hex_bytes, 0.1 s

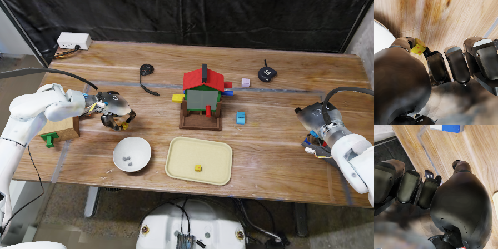R 360 661 385, 23 93 27, 11 26 -96, 36, tips 3 -135 244, 3 -180 245, 13 -139 144, 30 -147 140, 45 -146 122. L -230 813 487, -3 100 -4, 52 5 85, 18, tips -37 145 236, -38 172 236, -17 145 149, 0 151 138, 18 158 128. Camera 900, 0 86 52, 100 0 0

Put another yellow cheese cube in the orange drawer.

8008008008008008009F08008008008008008008008008008008008008008008008B88007F77F0801796D23800800800800800800800800800800800800800800800
